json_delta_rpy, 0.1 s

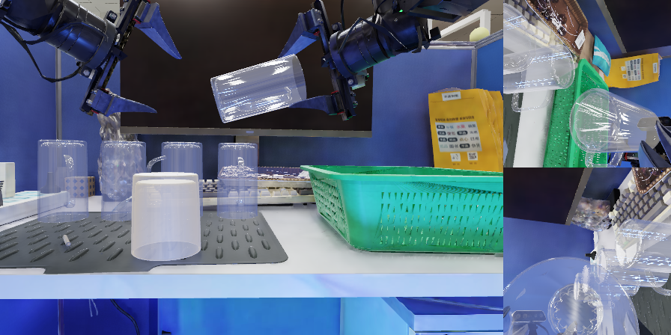R 468 -58 236, 65 72 -24, -4 -28 -96, 75. L 435 131 225, 71 -63 -32, 5 -41 91, 87. Camera -29 -2 119, 100 0 -4, 0 -100 1

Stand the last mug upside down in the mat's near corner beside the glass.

{"right": {"position": {"x": -1.7, "y": 2.6, "z": 0.3}, "rotation": {"roll": 2.1, "pitch": -0.1, "yaw": -0.1}, "grip": 0.65}, "left": {"position": {"x": -2.6, "y": -2.0, "z": 1.2}, "rotation": {"roll": -2.5, "pitch": 0.0, "yaw": -0.3}, "grip": 1.00}}
